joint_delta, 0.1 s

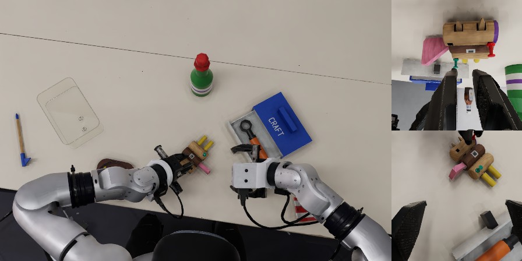R joints -56 -75 60 -26 34 16 38, 246 -60 77, 13 68 -72, 95 11 28, 80. L joints -57 69 -72 -36 91 -26 -28, 253 48 56, 49 -50 -72, 69 72 -3, 15. Camera 88 7 970, 25 3 -97, 14 -99 0

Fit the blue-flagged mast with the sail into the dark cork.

R488427496465505518547501 L488553523466411495461501
